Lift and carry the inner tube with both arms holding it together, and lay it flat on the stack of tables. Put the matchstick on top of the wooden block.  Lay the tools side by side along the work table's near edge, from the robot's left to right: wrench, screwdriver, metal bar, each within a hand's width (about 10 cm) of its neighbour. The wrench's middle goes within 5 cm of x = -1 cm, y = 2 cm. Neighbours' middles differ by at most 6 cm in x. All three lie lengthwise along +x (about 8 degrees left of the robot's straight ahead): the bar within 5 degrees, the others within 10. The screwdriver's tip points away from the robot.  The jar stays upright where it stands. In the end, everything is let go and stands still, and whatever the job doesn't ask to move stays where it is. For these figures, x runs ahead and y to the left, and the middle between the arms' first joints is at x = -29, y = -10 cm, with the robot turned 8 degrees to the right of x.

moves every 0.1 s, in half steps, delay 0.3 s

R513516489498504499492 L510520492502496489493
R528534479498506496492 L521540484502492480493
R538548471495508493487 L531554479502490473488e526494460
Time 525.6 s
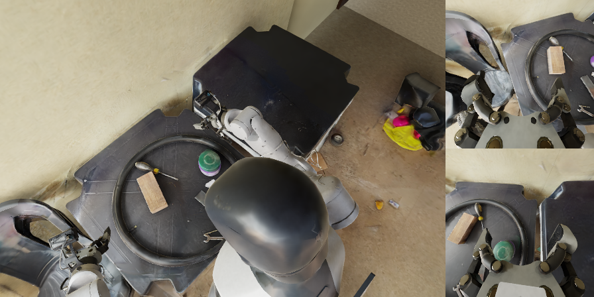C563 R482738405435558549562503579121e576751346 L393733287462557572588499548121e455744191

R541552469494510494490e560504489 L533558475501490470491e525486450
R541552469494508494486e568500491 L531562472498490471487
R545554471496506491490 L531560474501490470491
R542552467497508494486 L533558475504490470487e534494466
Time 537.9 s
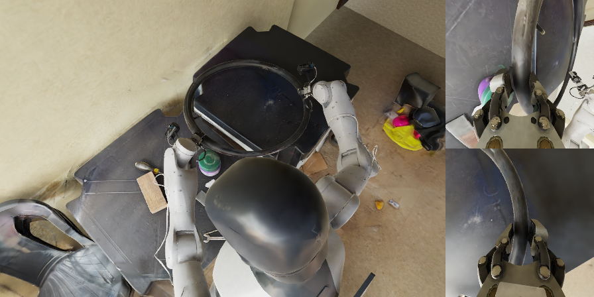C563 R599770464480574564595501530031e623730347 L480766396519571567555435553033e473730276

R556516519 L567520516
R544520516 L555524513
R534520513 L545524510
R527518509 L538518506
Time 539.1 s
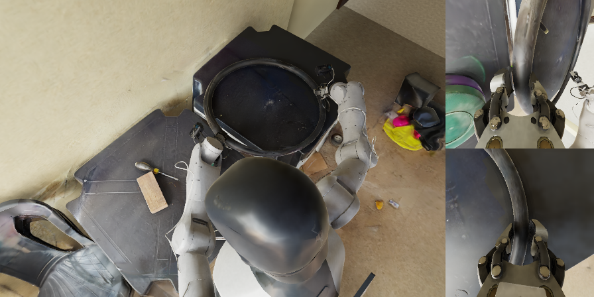C563 R621780470479574564596501529031e621724353 L502777402519571567555435553032e480723282

R505514499 L515504502
R504510498498502499529 L512500503501502498528
R502510497498502499529 L510496503501502498528
R500508496498500499525 L508496502503502499524
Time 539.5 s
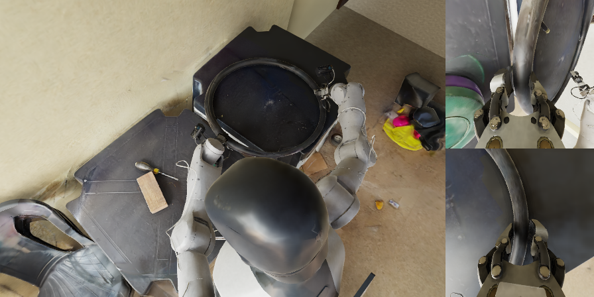C563 R621781471479573565596501529031e620724354 L503779402519571567555436553032e479721283

R500498500501500498508 L497500501502500501506
L496502500
L496502500
hold
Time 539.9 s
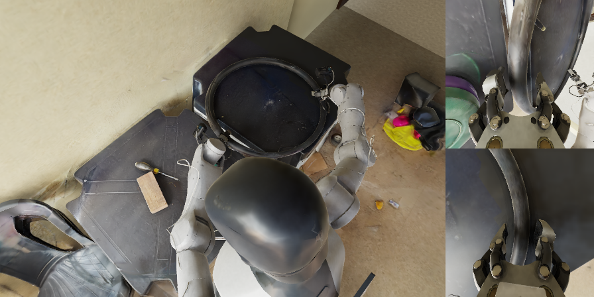C563 R622783470480574564596501529057e620724354 L505779403521571568556434551059e479720283

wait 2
R498480499500498500500 L492488493
R497460498498496499500 L485476486
R491438495499494497500 L479462481501502503500
R485430494499492497500 L479454476501506503500
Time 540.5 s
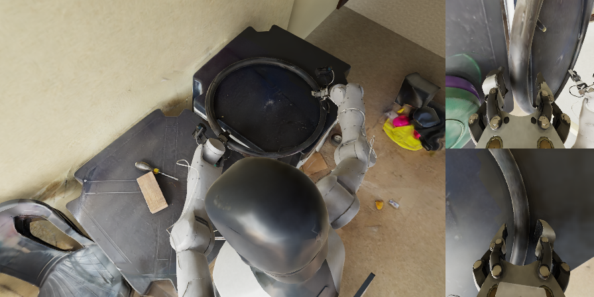C563 R622782470480574564596501529058e620724353 L504779402521571568555435552060e478721283

R474436485498490496500 L482450476501512505500
R466442478498490496500 L482450476502516508500
R454456471496488495500 L487464467503524511500
R447470467496486495500 L488480456502528513500
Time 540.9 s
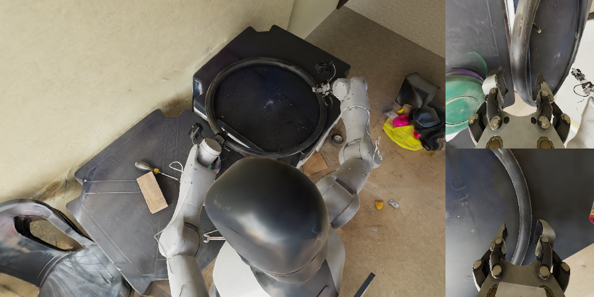C563 R619772468478576562594500533058e624722352 L501771398522571567558435550060e469723279

R442486464496486495500 L488496449501528514496
R441492463496488495500 L491500448504528514500
R438496459495488497500 L492508447502530513494
R438496459497486498500 L492512447501530514500e454484476
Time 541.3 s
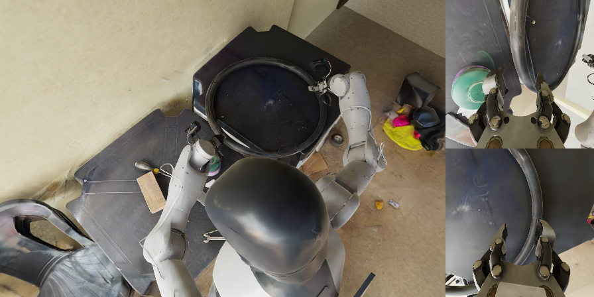C563 R610764462476578557591498541058e626723349 L498765390528572564570439538059e458721275

R440496460498486496500 L494512448501528514495
R440496460496488495500 L496512444501528514500
R439496462495488497500 L495514446501530514495
R439496462495486497500 L495514446501530514500
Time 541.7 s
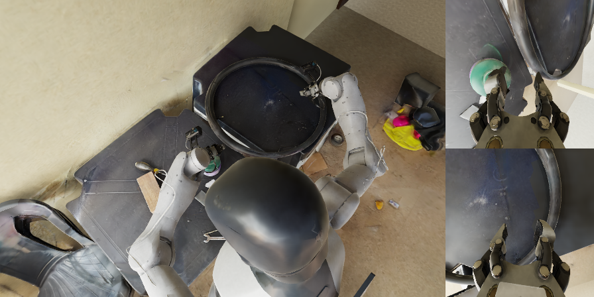C563 R598762454473581553587497549058e627726346 L497766380534574558581446521053e449719269

R440498460496486495500 L492514447501528514495
R440496460496486495500 L493514445502528513500
R438496459495486497500e512476503 L493514445502528513495
R440496460495488497500e515468506 L493514445501528514500
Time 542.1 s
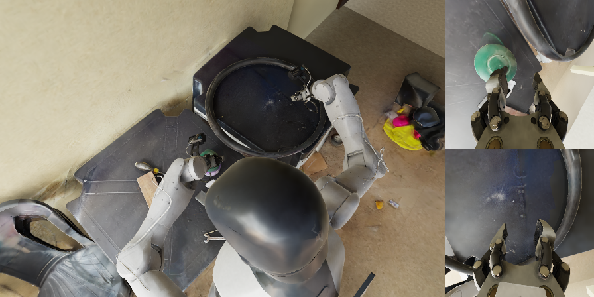C563 R586761447471583548583496556058e628726345 L497769369539577551589454502048e442716264

R444496461495486493500 L495514446501530514495
R442496461495486493500 L495512446501530514500
R439494462497486494500 L493514445501528514500
R439492462496486495500 L495514446502528513500e485500475
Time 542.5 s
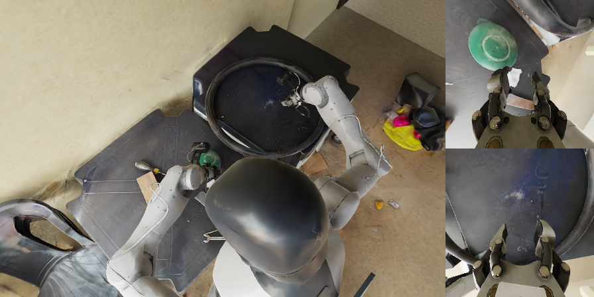C563 R574761439469585542578497563058e629723345 L496771358542580544591462483042e437714259

R440492460496486495505e505454519 L495514446502528513495e486502476
R441490463496486495505e506444522 L497512445500528512495
R444496461495486493500 L496512444500530512494
R444496461497486494500 L494514448502528513500
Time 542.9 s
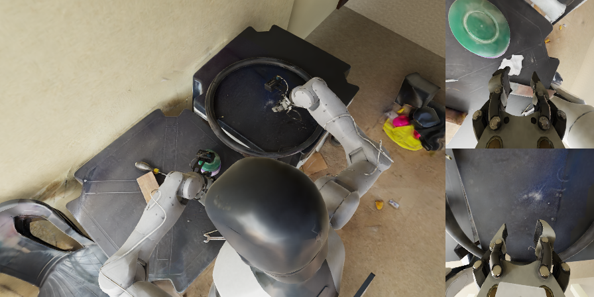C563 R562760431468587536572497569058e629719348 L495774347542583536588471463039e433712255

R443492462499486495500 L492514447501528514495
R442492464497486494500 L496514444501530514500
R442492464497486494500e477348535 L495512446501528514495
R452490467499488490500 L493514445502528513500
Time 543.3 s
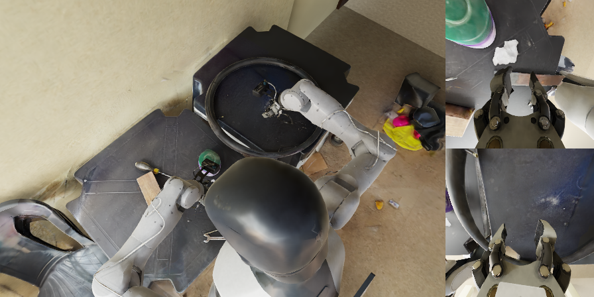C563 R551759423467589531565498576061e629708353 L494776336542586528581479445032e430710251

R456496465498486487500 L495512446502530513495e490500478
R451500460497486489500 L495514446499528513500e492502479
R447500460496486491500 L497514445500528512495
R443498460495486493500 L496516444502528513500
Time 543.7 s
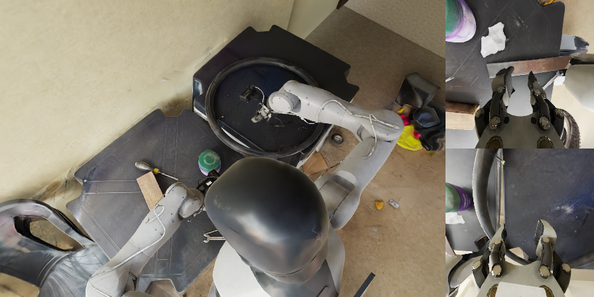C563 R538757416466591525559499581061e624685359 L493779325538590521569488428027e428708247

R443500460497486494500 L496520444502528513500
R445504463497486494500 L496520447500528512500
R466504475498490496500 L496514467500516507500
R472508481498492496500 L496514475500512507500
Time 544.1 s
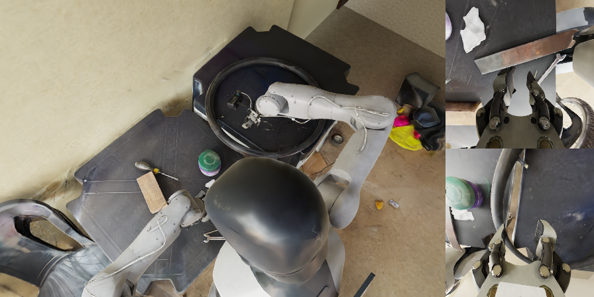C563 R527756408468593519551499586061e614674363 L492782315533593515553494416022e426708243

R471510478498494496500 L497518473500514507500
R469510477498492496500 L498518471499516506500
R475508483498494496500 L500514477500512504500
R482508487497494498500 L500512484501508503500
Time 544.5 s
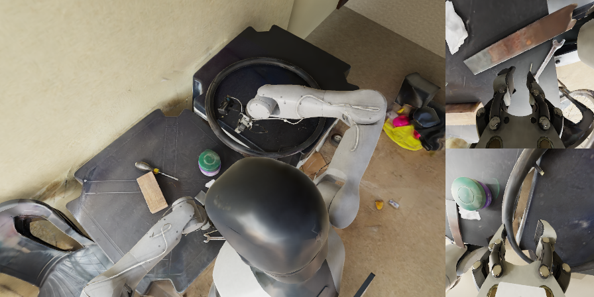C563 R520757403469594516546500589061e607670365 L491785308529595511542498409022e425708241

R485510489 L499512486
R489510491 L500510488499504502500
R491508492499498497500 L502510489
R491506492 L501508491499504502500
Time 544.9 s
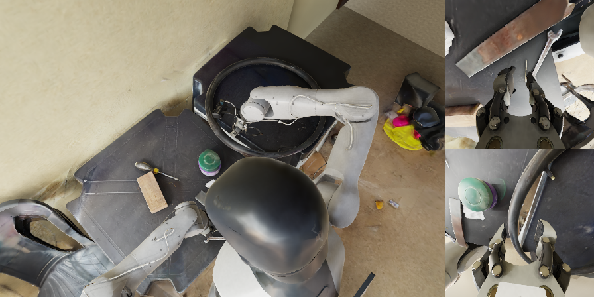C563 R515759400470595513542501591061e601668367 L491787304527596510535500406022e425708240

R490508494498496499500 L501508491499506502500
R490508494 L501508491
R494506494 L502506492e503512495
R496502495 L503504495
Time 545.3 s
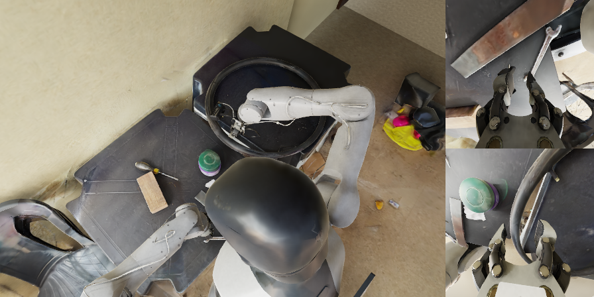C563 R514760398471595512541501591061e599668367 L491789303526596509533500405022e425708240

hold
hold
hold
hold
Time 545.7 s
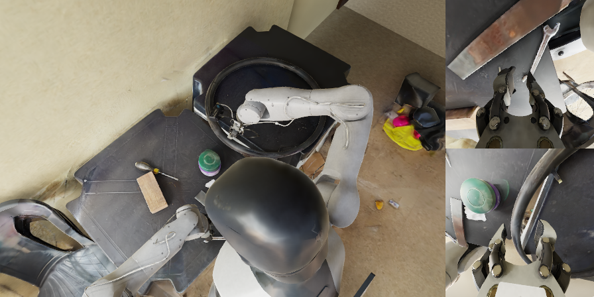C563 R513761398471595511540502592061e598668368 L491790301526596508531499405022e425710239

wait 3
L487498514500504500500
L478494526500506500500
L473492535502504501500
L477492531502506501500
L480494526
L484496523500504500500
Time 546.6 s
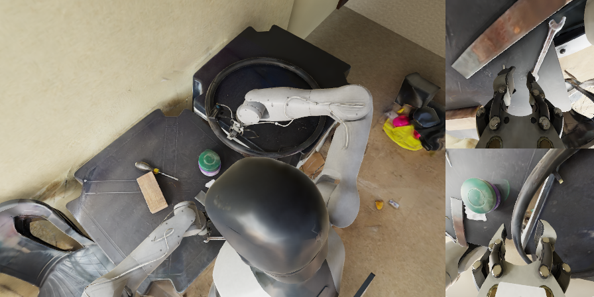C563 R512761398471595511540502592061e598668368 L488790304526596507528499404022e425709240

L493498512
L494500510
L495502509
L494504510
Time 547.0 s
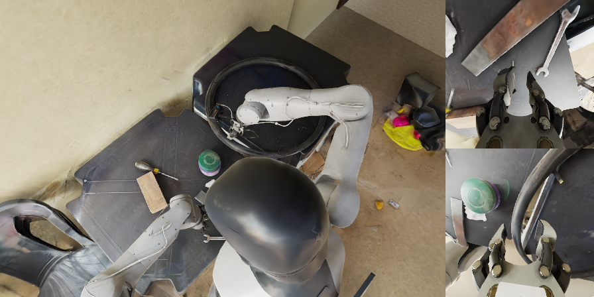C563 R512761398471595511540502592061e598668368 L484789309526596506525500403021e426708242

L494504510
L494504510
L494504510501502498500
L496504507
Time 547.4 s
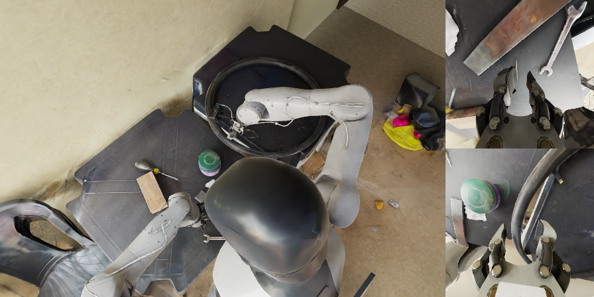C563 R512761398471595511540502592061e598668368 L483790311526596506525500403021e426708243

L498502503e500488507
Le499488506
hold
hold
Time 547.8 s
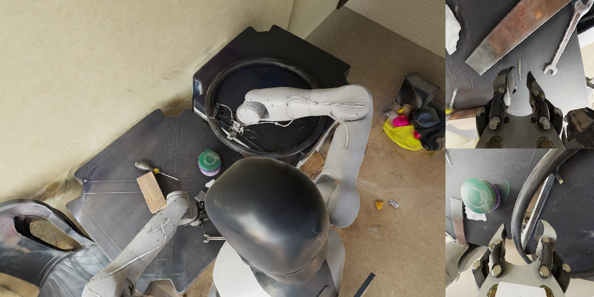C563 R512761398471595511540502592061e598668368 L482790312526596506524500403021e426708244

hold
L501506498
L501510498
L500512500
L500512500
L501512498
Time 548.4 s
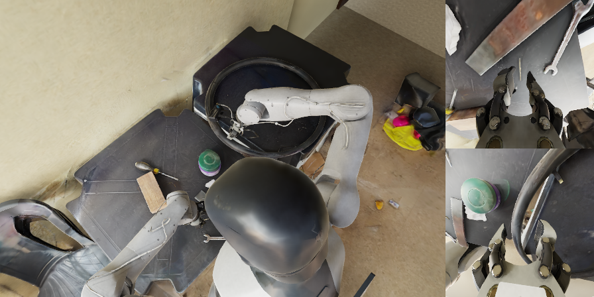C563 R512761398471595511540502592061e598668368 L482791312526596506524500403021e426707244

L501512498e501492510
L503512499e502490513
L497512501
L497512501
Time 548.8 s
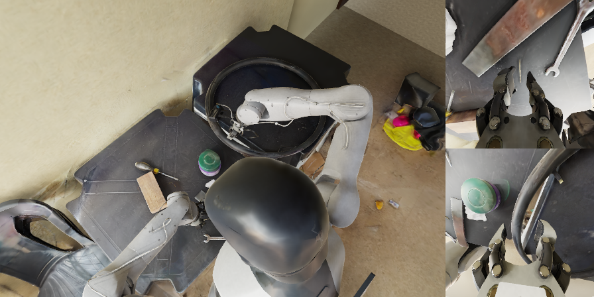C563 R512761398471595511540502592061e598668368 L482793312527596506524500403021e427708244

L500512500
L501512498
L501510498
L500510500
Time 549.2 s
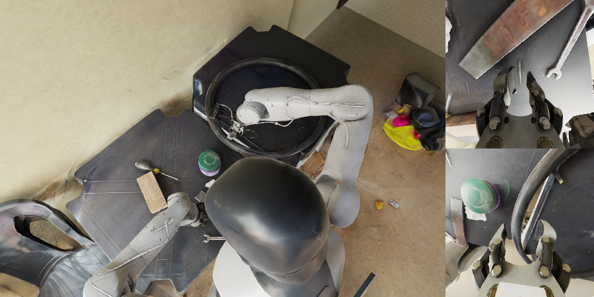C563 R512761398471595511540502592061e598668368 L482795312526596507524500403021e427707245

L500508500e503492511
L501506498e501488510
L497504501
L499504502
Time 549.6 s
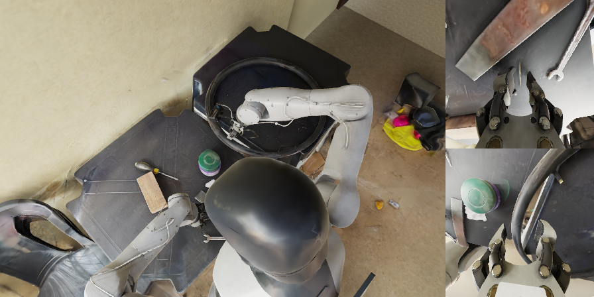C563 R512761398471595511540502592061e598668368 L482797312527596507524500403021e427708246

L500506500
L501506498
L501508498
L500500500
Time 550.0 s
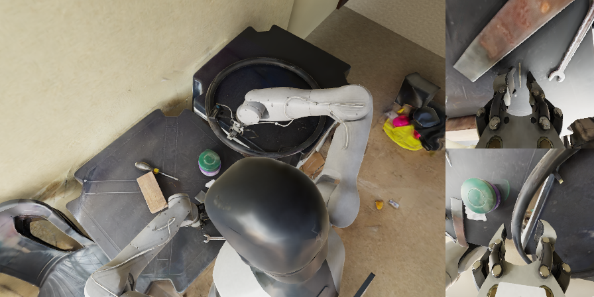C563 R512761398471595511540502592061e598668368 L482798312526596507524500403021e427707247

hold
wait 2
L500502500500500500479
L500502500500500500479
L500500500500500500489
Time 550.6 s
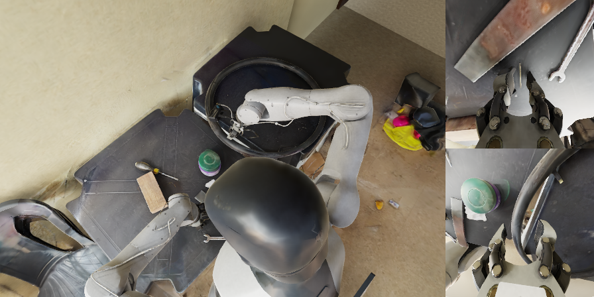C563 R512761398471595511540502592061e598668368 L482798313527596507524500403021e427707247

hold
L502490501
L502478501
L494462506
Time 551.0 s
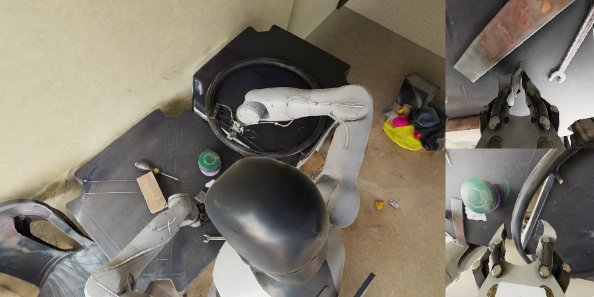C563 R512761398471595511540502592061e598668368 L482798313526596506524500403001e427706247

L485452510
L479454513
L478460515
L485478510
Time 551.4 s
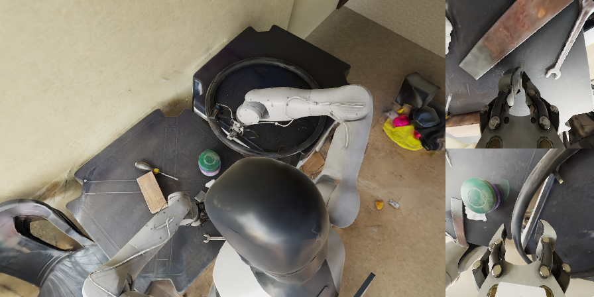C563 R512761398471595511540502592061e598668368 L482793313527596506524499403001e427704247

L493492505
hold
hold
L486490508500486500499
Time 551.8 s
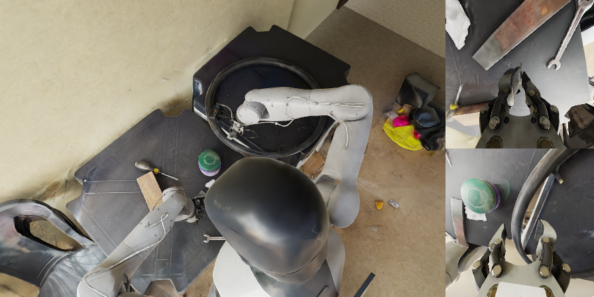C563 R512761398471595511540502592061e598668368 L479787315527596506524500403001e426700246

L472484516500472500499
L459480522502466501499
L455480525502464501499
L449484528500462500499
L445486531501462498499
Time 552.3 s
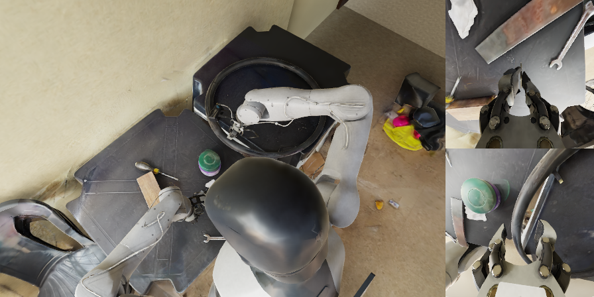C563 R512761398471595511540502592061e598668368 L475786316526596510536500407001e425699245

L441490533500462500499
L441490533500462500499
L440490535502462501499e500512493
L441490533502462501499e500516496
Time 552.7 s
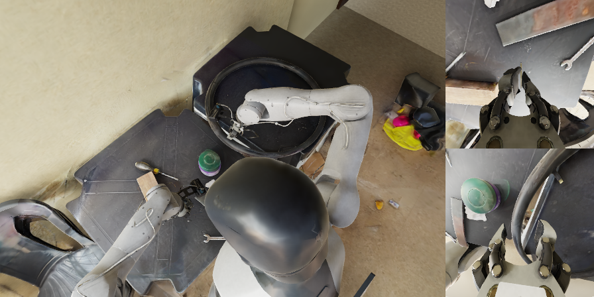C563 R512761398471595511540502592061e598668368 L465783322522596516560500420001e424698242

L445494531501462498499
L444494532501462498499
L441492533500462500499
L444492532500462500499
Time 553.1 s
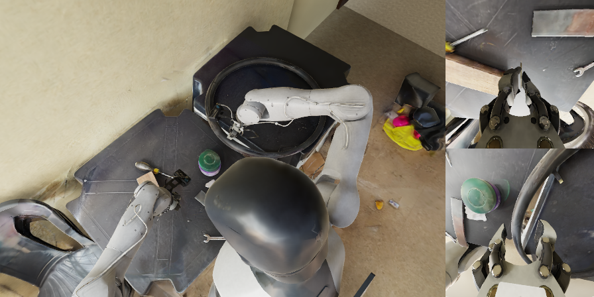C563 R512761398471595511540502592061e598668368 L453781328516596522579500439001e424700242

L446492533501462498499
L446492533501462498499
L446494533500464500499
L449494533500466500499e511516520
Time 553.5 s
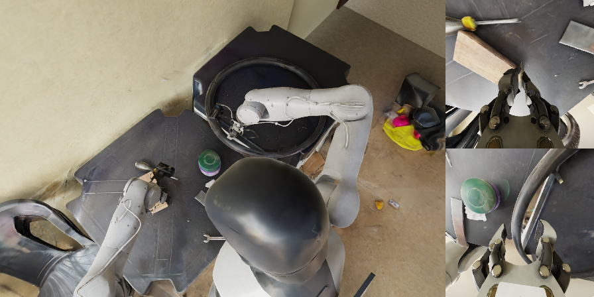C563 R512761398471595511540502592061e598668368 L441780334510596526593500463001e425700243

L470496520501478498499e509516512
L478510515501482498499
L478520515498480499499
L478522515498480499499
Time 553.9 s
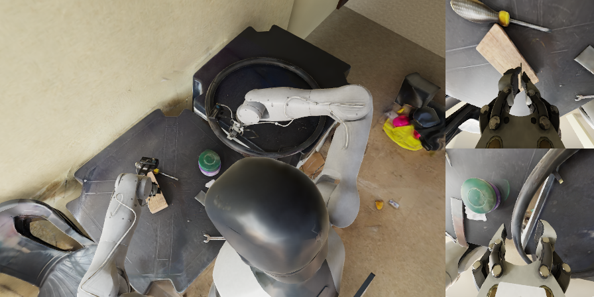C563 R512761398471595511540502592061e598668368 L431779340503596527599500487001e426702247

L487514511501486498499
L493514508501490498499
L497516505501494498499
L500516504500496500499
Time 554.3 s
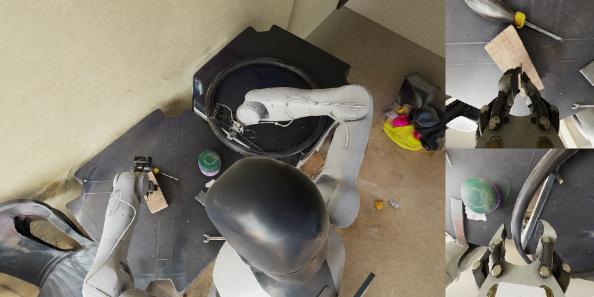C563 R512761398471595511540502592061e598668368 L426782343500596527600500500001e428704250

L499512502
L499512502500496500499
L497514501
L499514502500496500499
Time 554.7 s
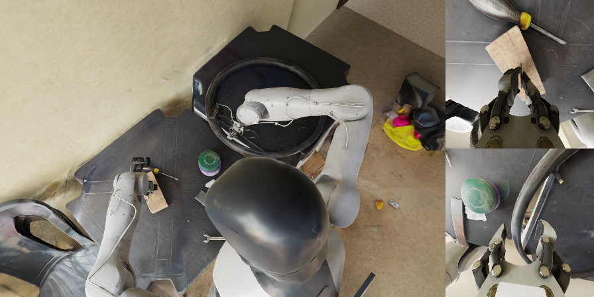C563 R512761398471595511540502592061e598668368 L425785343499596527600500505001e429705251

L499510502
L500504500500500500517
L500502500500500500517
L500500500500500500513
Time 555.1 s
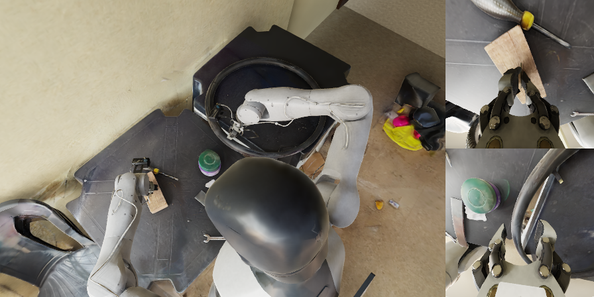C563 R512761398471595511540502592061e598668368 L424787344499596527600499507001e429706251

hold
hold
hold
hold
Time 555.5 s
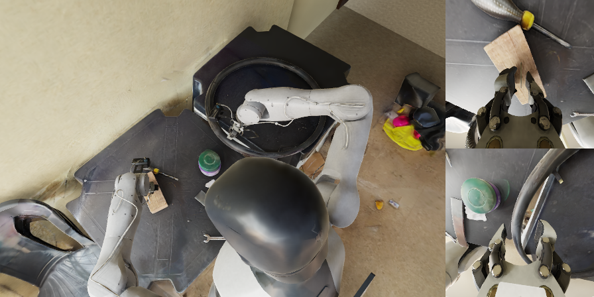C563 R512761398471595511540502592061e598668368 L425787344499596527600499507017e429706251

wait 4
L503480499500504500500
L506458497499510502500
L518442489501520503500
L529440482501526503500
L542460471499532502500
L551478467498536503500
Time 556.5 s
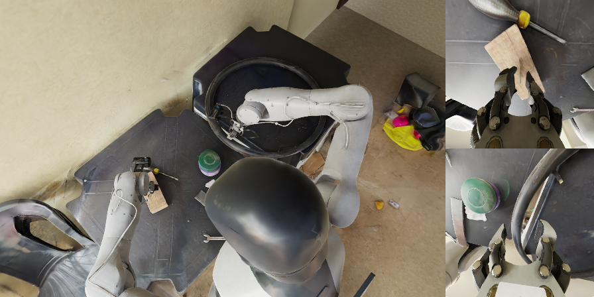C563 R512761398471595511540502592062e598668368 L426783343499596526600500502017e428704250

L556496459495538504500
L558504460496536502500
L556508459496536502505
L557508457498536503505
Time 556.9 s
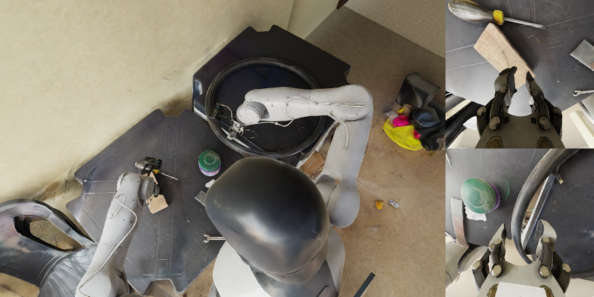C563 R512761398471595511540502592062e598668368 L435776337504597525598502478017e425700245

L558508460498536503500
L558508460496536502500
L558506460495536504500
L558506460497536505500
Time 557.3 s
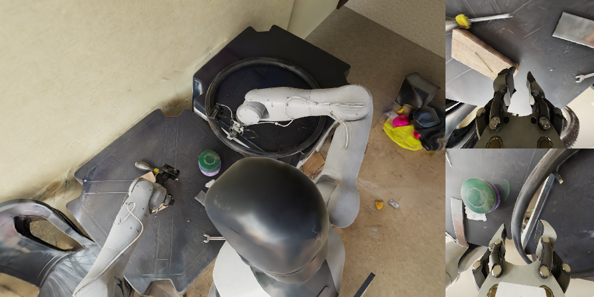C563 R512761398471595511540502592062e598668368 L447778329508597521589503454021e424700242

L559508458498536503500
L557508457496536502500
L558508460496536502505
L558508460496536502505
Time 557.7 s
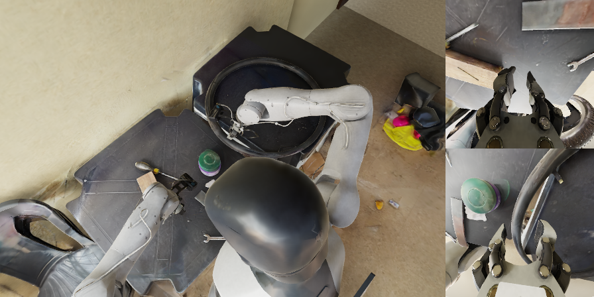C563 R512761398471595511540502592062e598668368 L459779321510598517573504432021e424699241

L561508459496536502500
L561508459497536505500
L561508459498538503500
L561508459496538502500
